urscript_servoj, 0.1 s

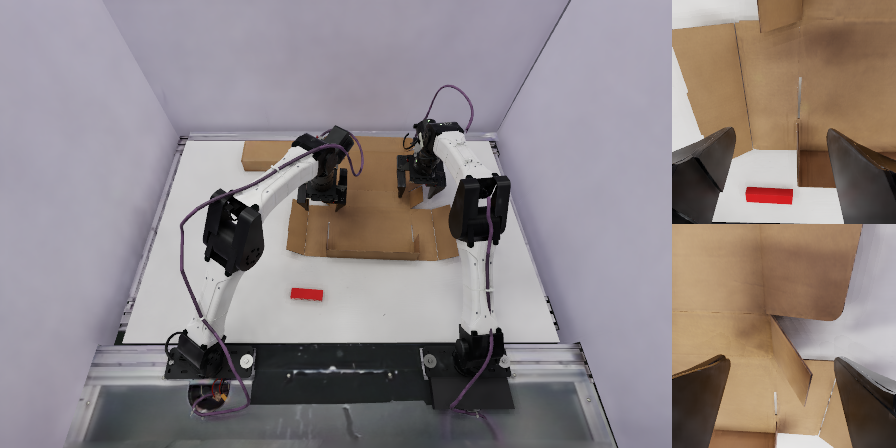R joints 6 143 129 -66 0 7, 486 -243 43, 16 2 -99, -4 -100 -3, 84. L joints -36 132 122 -67 -10 -30, 399 45 101, 28 2 -96, -5 -100 -3, 78. Camera -108 13 853, 51 -1 -86, 0 -100 1
servoj([0.1071, 2.5035, 2.2545, -1.1604, -0.0070, 0.1179]) # right
rq_move(20) # right
servoj([-0.6199, 2.3044, 2.1337, -1.1637, -0.1681, -0.5246]) # left
rq_move(36) # left

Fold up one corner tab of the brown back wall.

servoj([0.1090, 2.5070, 2.2353, -1.1346, -0.0062, 0.1199]) # right
rq_move(18) # right
servoj([-0.6065, 2.3226, 2.1703, -1.0775, -0.1728, -0.4926]) # left
rq_move(32) # left
